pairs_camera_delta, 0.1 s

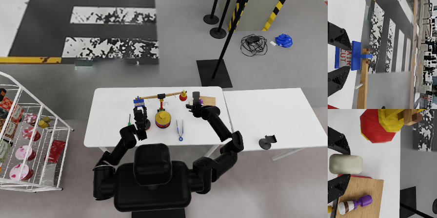R 230 -35 1435, -4 -21 98, 100 -2 4, 38. L -177 -12 1256, -17 -65 74, 99 -13 11, 30. Camera 1395, 1 -49 -87

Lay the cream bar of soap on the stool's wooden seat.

R: position x=+29 y=-8 z=+9 rotation rx=+0.4 ry=+1.8 rz=+3.0 grip=-38 | L: position x=+0 y=+0 z=+0 rotation rx=+0.0 ry=+0.1 rz=+0.0 grip=+2
